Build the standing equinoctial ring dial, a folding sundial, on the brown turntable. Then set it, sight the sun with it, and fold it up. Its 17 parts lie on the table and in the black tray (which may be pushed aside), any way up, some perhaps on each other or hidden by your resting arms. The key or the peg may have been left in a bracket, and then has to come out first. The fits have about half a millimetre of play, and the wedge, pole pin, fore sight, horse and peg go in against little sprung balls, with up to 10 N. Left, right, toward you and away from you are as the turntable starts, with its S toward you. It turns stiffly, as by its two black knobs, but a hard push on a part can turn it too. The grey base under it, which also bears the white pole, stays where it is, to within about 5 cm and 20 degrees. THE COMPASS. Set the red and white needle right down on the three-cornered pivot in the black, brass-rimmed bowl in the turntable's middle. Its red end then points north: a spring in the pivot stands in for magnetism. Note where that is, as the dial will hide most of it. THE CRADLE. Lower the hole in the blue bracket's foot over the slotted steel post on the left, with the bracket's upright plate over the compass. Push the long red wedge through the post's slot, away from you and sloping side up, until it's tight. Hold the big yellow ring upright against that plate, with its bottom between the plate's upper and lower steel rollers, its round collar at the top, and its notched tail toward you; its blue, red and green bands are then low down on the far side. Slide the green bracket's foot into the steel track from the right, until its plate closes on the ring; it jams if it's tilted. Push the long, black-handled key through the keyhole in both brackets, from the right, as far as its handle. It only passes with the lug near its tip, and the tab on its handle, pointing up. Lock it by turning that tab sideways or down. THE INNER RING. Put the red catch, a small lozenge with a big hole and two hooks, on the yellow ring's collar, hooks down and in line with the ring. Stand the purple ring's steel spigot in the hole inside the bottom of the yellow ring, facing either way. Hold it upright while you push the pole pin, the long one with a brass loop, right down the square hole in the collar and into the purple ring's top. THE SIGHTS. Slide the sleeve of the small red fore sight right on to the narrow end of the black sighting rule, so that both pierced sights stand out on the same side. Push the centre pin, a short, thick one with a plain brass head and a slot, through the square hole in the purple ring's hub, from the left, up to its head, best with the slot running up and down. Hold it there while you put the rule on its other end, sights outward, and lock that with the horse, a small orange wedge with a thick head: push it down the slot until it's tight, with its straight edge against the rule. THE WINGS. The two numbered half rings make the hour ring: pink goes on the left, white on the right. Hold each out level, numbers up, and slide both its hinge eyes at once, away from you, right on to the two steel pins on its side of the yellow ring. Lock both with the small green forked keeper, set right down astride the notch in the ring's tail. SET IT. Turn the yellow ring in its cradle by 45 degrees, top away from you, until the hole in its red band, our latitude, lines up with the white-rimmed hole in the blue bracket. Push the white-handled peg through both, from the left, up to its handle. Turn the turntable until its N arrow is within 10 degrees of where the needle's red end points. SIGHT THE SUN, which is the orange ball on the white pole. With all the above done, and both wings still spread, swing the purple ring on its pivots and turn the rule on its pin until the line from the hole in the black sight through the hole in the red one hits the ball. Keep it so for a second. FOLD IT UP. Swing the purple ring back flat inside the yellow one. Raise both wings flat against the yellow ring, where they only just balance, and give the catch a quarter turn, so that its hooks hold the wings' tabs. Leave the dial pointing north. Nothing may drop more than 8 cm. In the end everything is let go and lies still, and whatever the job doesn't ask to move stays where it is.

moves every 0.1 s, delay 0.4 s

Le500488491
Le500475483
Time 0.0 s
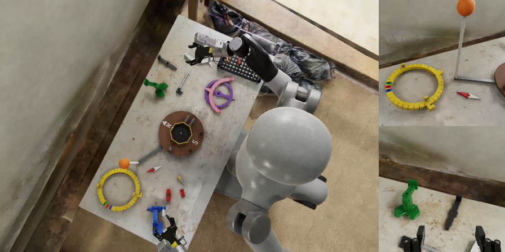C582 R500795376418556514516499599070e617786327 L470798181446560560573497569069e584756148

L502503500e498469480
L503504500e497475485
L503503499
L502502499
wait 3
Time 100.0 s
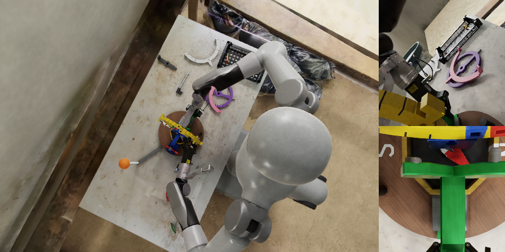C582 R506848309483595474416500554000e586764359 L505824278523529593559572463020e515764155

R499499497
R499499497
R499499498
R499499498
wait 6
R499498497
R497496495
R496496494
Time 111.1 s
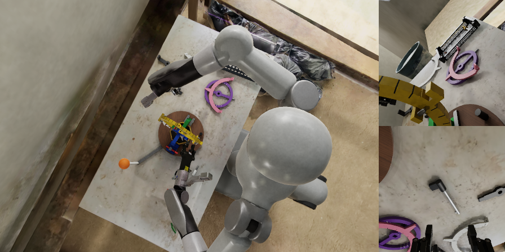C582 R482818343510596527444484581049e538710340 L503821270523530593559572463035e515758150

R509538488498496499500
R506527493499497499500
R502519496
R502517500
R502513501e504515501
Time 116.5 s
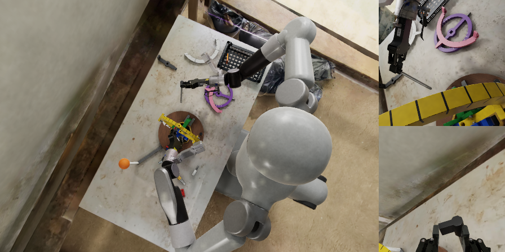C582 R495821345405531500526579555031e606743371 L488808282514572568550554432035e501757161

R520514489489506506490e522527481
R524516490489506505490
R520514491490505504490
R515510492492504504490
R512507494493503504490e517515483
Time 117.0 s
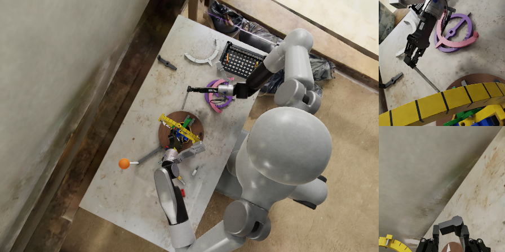C582 R504826341401514508516593533030e610756364 L488808282514572568550554432035e501757161

R511507494494503503490e519514482
R514508495494504502490
R512506494494504503490
R512505495494504503490
R512505494493504504490e518512479
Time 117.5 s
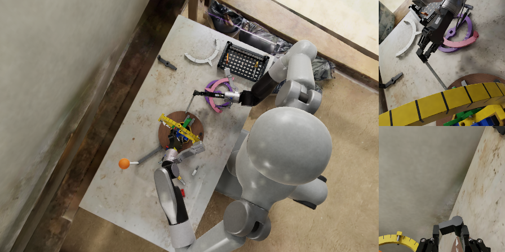C582 R512831337401507514509598517030e617764357 L488808282514572568550554432035e501757161

R512504494493505504490e521512476
R515505495493506503490
R510502496495504503490
R505502498497502502490
Re510503489
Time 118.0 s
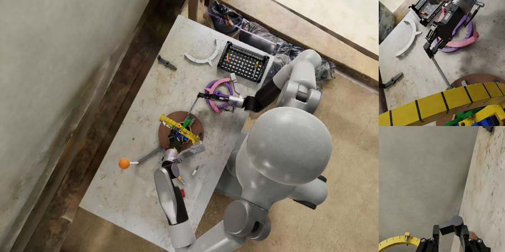C582 R518832335402502521503600506030e624770349 L488808282514572568550554432035e501757161

Re509502491
R501502500
R500501500
hold
hold
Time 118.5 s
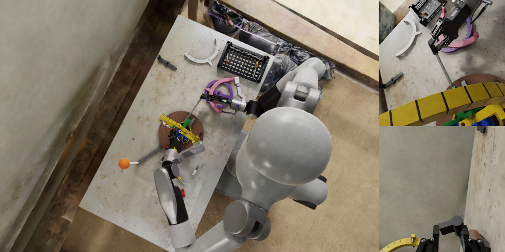C582 R522833334403499526499600500030e629773343 L488808282514572568550554432035e501757161

R498500496
R498500494500498499490
R497500492
R498499493e510503487
R497498493500499501490e512504483
R500501495499500500490
R500501497
hold
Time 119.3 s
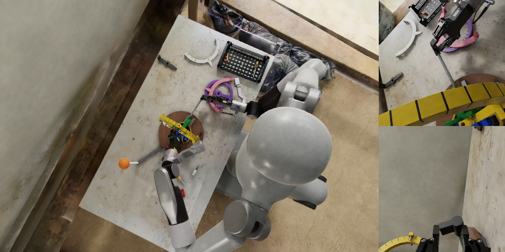C582 R522833332403500525500600501030e630773342 L488808282514572568550554432035e501757161

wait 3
R499500499
R499500499499499500490
hold
Re504501495
Re504501494
hold
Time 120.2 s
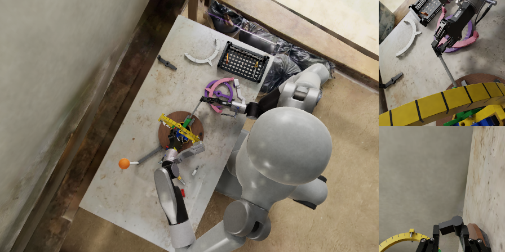C582 R522833330403500524500600500030e632774338 L488808282514572568550554432035e501757161

hold
hold
hold
R498499496
R496499494
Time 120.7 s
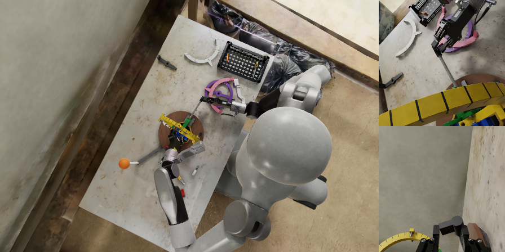C582 R521833330403500523500600500030e633774336 L488808282514572568550554432035e501757161

R496499494
R496499494e503505488
R496499494e504505486
R498501494
R498501494
R499500496500500501475
R500500500500500500494
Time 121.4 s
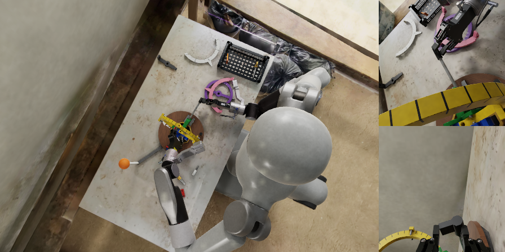C582 R520833328403500524500600500030e634775334 L488808282514572568550554432035e501757161

hold
R500500500
hold
hold
hold
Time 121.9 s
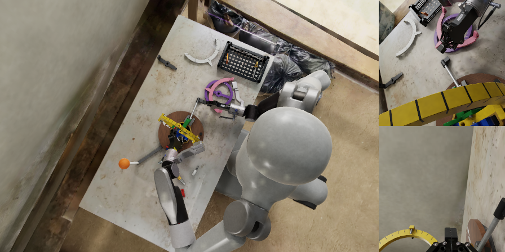C582 R519833326403500524500600500000e634776332 L488808282514572568550554432035e501757161

R498500496
R495500493
R493499490
R493499490
R493500490
R493500490
R493501490
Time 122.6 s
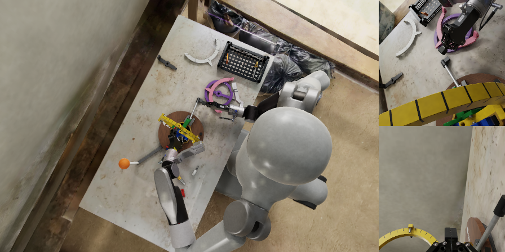C582 R518833325403501524500600500000e634777331 L488808282514572568550554432035e501757161

R493501491
R493501491e498506489
R493501490e498506489
R495501491
R495501491
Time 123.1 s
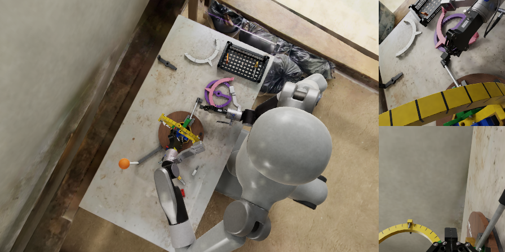C582 R515833320403500524500600499000e632779329 L488808282514572568550554432035e501757161

R494501492
R494501493
R495501494
R496500494
R496501494
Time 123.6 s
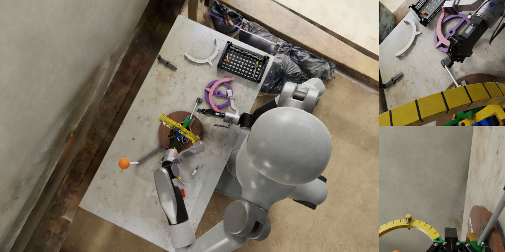C582 R512833315403500524500600499000e631781325 L488808282514572568550554432035e501757161

R496501493
R497501495
R498500498
hold
hold
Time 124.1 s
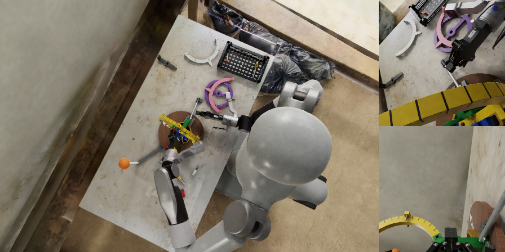C582 R510833312403500524500600499000e629783323 L488808282514572568550554432035e501757161

hold
R497500496
R495500492
R496500494
R497501495
R496501495
R496501494
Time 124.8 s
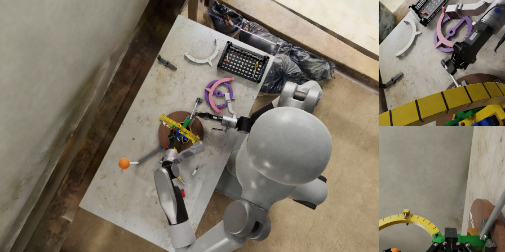C582 R509833310403500524500600500000e628784322 L488808282514572568550554432035e501757161

R496500494
R496501494
R496500494
R497501496
R499501498
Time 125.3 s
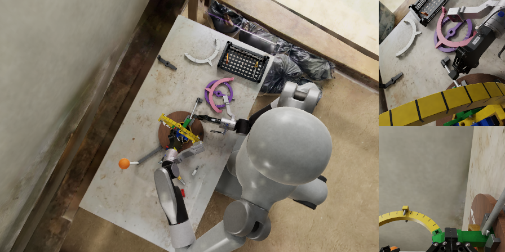C582 R507833307403500524500600500000e627785321 L488808282514572568550554432035e501757161

hold
hold
hold
R500500500498500496500
R499499500494501491500
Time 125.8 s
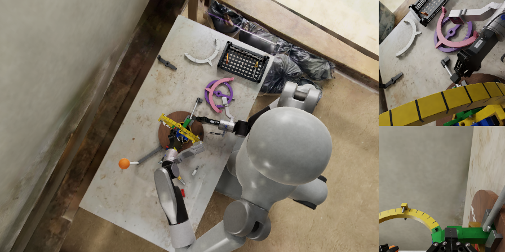C582 R506833305403500524500600499000e626785320 L488808282514572568550554432035e501757161

R499496501490500484500
R499496501487500479500
R499492502486500479500
R497492502485499479500
R495491503486499480500e493495519
R493490505487500481500e487499514
R494492504490501485500
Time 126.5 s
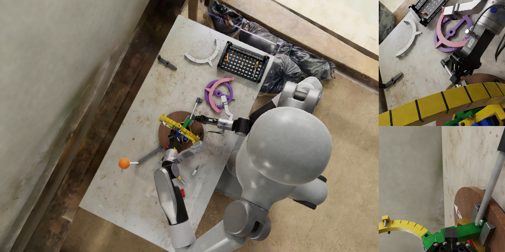C582 R505835305408532522528594483000e628782327 L488808282514572568550554432035e501757161

R493491505493500490500
R495494504495500494500
R496495505498501497500
R498498502e500502496
R498498501e502502495
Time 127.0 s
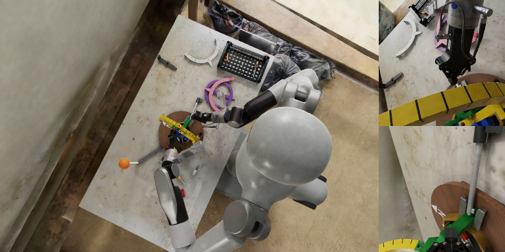C582 R505834305426567510559571463000e623780335 L488808282514572568550554432035e501757161

hold
hold
hold
hold
R500499499500500500514
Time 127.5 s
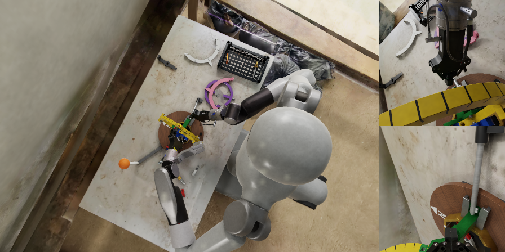C582 R504833307429570508562567460000e621781336 L488808282514572568550554432035e501757161

R500499499500500500509
R506493499500500500507
R512488498
R513488498503494501500
R511489498505489501500e512486513
R507490498510482503491e509482520
R503490496512477505491
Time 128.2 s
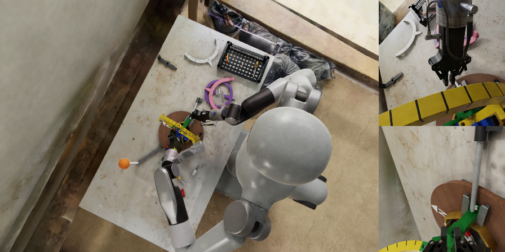C582 R505831306429570508562567460010e622780337 L488808282514572568550554432035e501757161

R501492498514475504500
R499492499515474505500
R497494501516474505500
R497498503516475504500
R495501506516475503500
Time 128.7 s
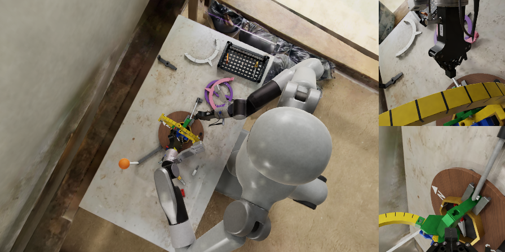C582 R508825303425566495566574489000e625771346 L488808282514572568550554432035e501757161

R494504508516475503500
R491507511516477503500e489493509
R491510513516478501500e488498506
R491509512513481501500
R490506510510484502500
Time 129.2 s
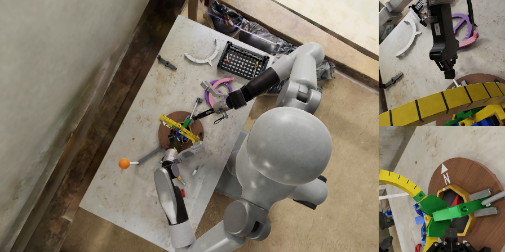C582 R507823302427564476553575540000e621761358 L488808282514572568550554432035e501757161

R492508508506491501500
R490508507503498501500
R491509506
R490508506
R490509507
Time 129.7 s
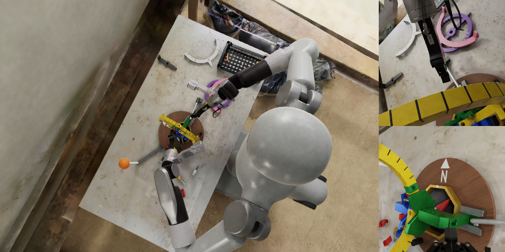C582 R504828306436569466531563571000e616760361 L488808282514572568550554432035e501757161

R490509506
R492507504
R494505503
R497503502
R499502501
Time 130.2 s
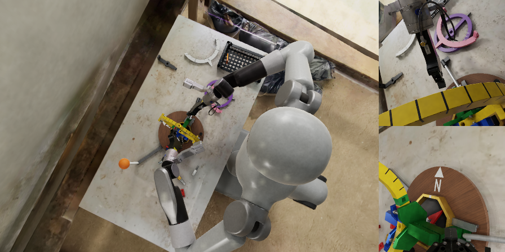C582 R499832309436569467530562572000e612763360 L488808282514572568550554432035e501757161

hold
hold
hold
hold
hold
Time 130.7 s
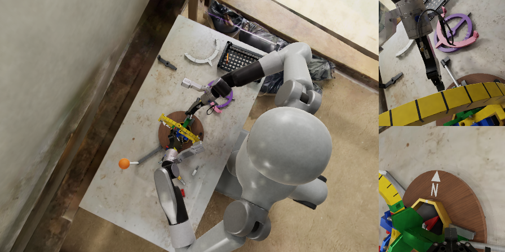C582 R497834310436569467530562572000e611764359 L488808282514572568550554432035e502757161

hold
R499495501 L500502495501496499533
R499490501 L500504491502492498533
R498489502 L499511481504485496522
R498492503 L498515473506479495506
R499496502 L500521465505476493500
R500498501 L500522465506475492500
L500522466506475493500
L501521467505475493500
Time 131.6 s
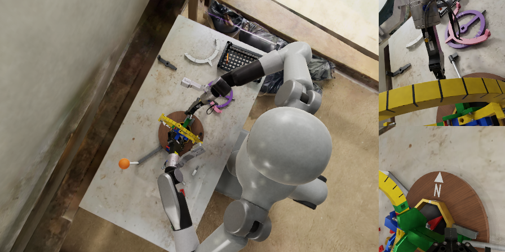C582 R497832310436569467530562572000e611763360 L487810278504567574562556446068e507755155

L503519468506474493500e526495484
L503519469507474494500e527500488
L505520470507474494500
L505519471508474494500
L505519470508474494500
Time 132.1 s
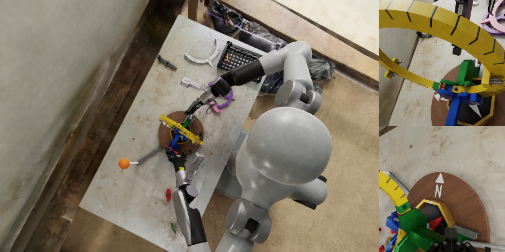C582 R497831310436569467530562572000e611763360 L484819262474558577585552489068e520749141

L505520469508473494500
L505519469509473495500
L505519469509473495500
L506520468509473495500e541518507
L506520467510473495500e543518509
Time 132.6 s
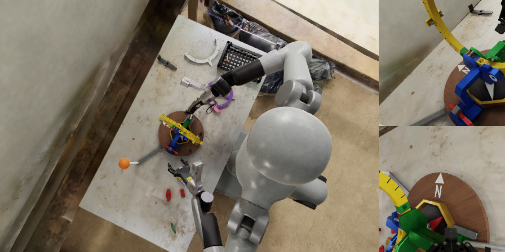C582 R497831310436569467530562573000e611763360 L484827246443551565582542539068e533752138

L507521464510473495500
L506521464510473496500
L507522463510473496500
L507522462510473496500
L506520464509476496500
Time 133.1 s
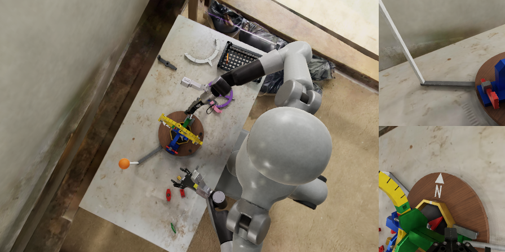C582 R497831310436569467530562573000e611763360 L485836229420546539554525580068e551761141

L505518468508479496500
L503512476506484497500e520505511
L502508484504488498500e516504510
L502505490502492499500
L501503494501496499500
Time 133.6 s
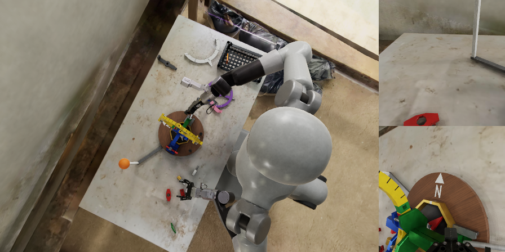C582 R497831310436569467530562573000e611763360 L488846211413548508512505599068e565766147

L499502497
L499500498
hold
hold
L492496499501499500500
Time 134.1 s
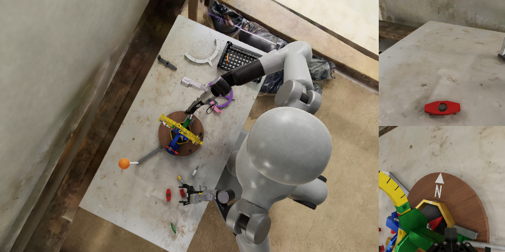C582 R497831310436569467530562573000e611763360 L489850205414551497496500600068e570768150

L485493498
L475496500
L470503500499501501500
L473506499
L480507499
L484507499
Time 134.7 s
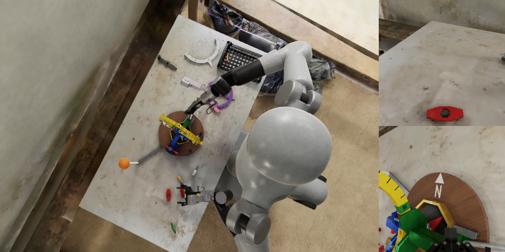C582 R497831310436569467530562573000e611763360 L486849204414552496495499600068e569768150

L486507499
L489505499
L492503500
L496501500499500501460
L499501500499500500460
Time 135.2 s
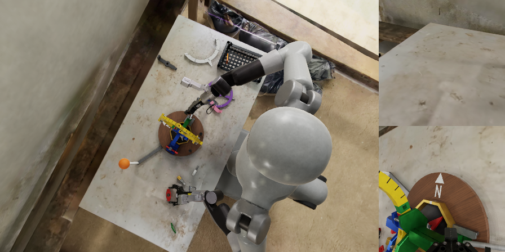C582 R497831310436569467530562573000e611763360 L475852204414551497496500600068e564772152

L500501500500500500460
L500500500500500500460
L500500500500500500460
hold
hold
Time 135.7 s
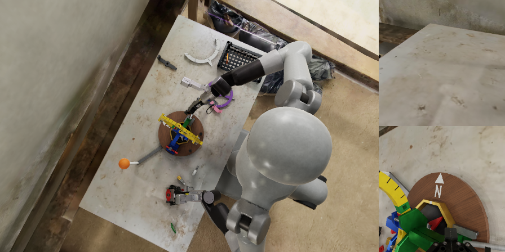C582 R497831310436569467530562573000e611763360 L473853204414550496496501600063e562773153

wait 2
R500492499498498502500 L500492500
R501484497496497504500 L500483500
R502469495494495508500 L499475500
R504459492492493511500 L500472500
R505453492490491514500 L493472510503503501490
R505452491488490516500 L485474521505506502490
R505453493488490516500 L477468532507510505490
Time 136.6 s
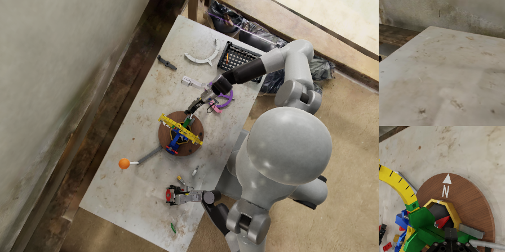C582 R497825309434564462524567570000e612760361 L473849204414550496496501600063e562771151

R505454493488490516500 L472463540509512506490e489502499
R504452494488490517500e506499499 L472459542509512506490e489503501
R504450493488490517500e503505497 L475458542509511506490
R503456493489492514500 L479455542508513506490
R503463494492493511500 L481453542508513506490
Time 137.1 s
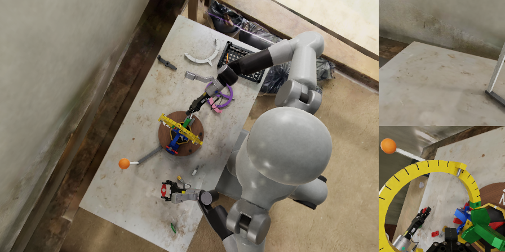C582 R499799303429533438491583555000e618751365 L466835214412547510507492599063e559768147

R501473495495495507500 L484452541508514506490
R499480497496497505500 L487451542508514506490
R500486498497498504500 L490450540507514507490e485502503
R500492499499499502500 L493448540507515507490e485503504
R499496500 L497449539507515507490
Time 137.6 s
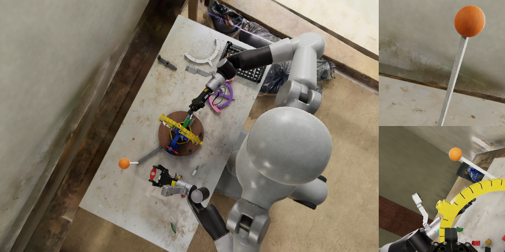C582 R501776299435502424462585535000e619752365 L456813236414536537531479593063e551768147

R499498500 L500447539507516507490
L505448539506517507490
L508447537505517508490
L513449537505518508490
L517449537504520509490
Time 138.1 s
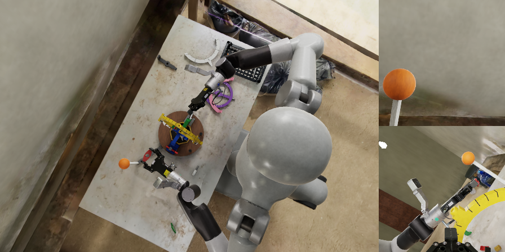C582 R501771298437497422457585531000e618752365 L454789258426521563558472577063e541769148

L523452536503522509490
L527453534502523510490e474500512
L533460532500525510490e473498513
L535465529500526511490
L536478523496527511490
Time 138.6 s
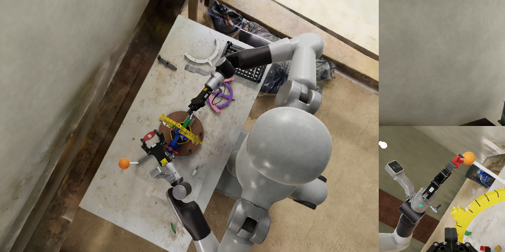C582 R501771298437497422457585531000e618752365 L461764278451506587584476549063e529767151

L535488519494526511490
L530501512491525511490
L527511507488525511490
L518520499485523510490
L512526495484522509490
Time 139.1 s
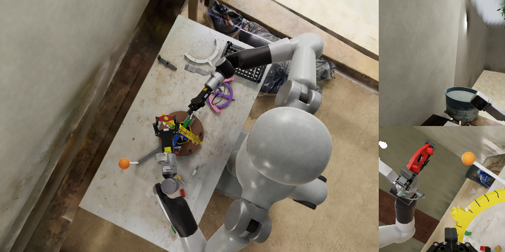C582 R501771298437497422457585531000e618752365 L481748293497504600600493503063e514764157

L504526491483518508490
L500524489484515507490
L496517490488510505490
L495512492490506503490
L497507494494504502490
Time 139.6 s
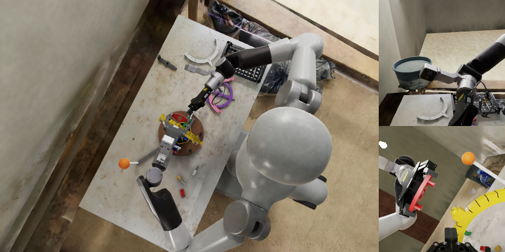C582 R501771298437497422457585531000e618752365 L493758293537532587591504459063e499756165

L498503497497502502490
L499502498
Le498495499
hold
hold
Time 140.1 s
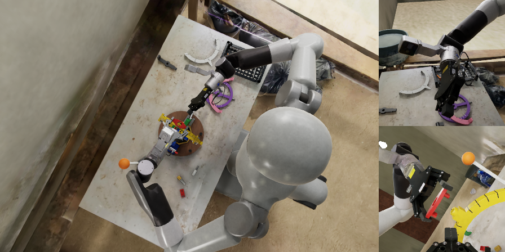C582 R501771298437497422457585531000e618752365 L492765288547549573584501446063e492750169

hold
hold
L499503500
L499505500
L499507500
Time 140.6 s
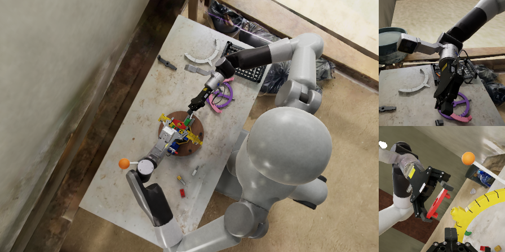C582 R501771298437497422457585531000e618752365 L492765288547550573584501446063e491749169

L499507500
L499506500e498493498
L500504500e497491497
L498504499
L499504500
L499505500
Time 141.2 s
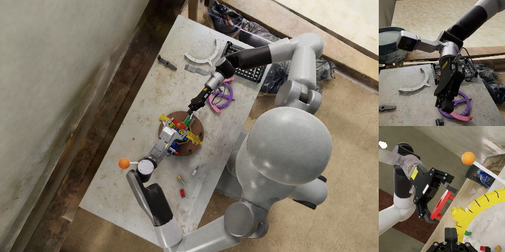C582 R501771298437497422457585531000e618752365 L492768288547550573584501446063e492749169

L500505500
L500506500
L499506500e498494499
L499504499e497493499
L498503499498500501490
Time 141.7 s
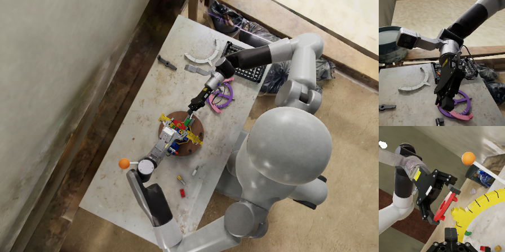C582 R501771298437497422457585531000e618752365 L492769288547550573584501446063e491747168

L499504500
L500504500
L500502500
hold
hold
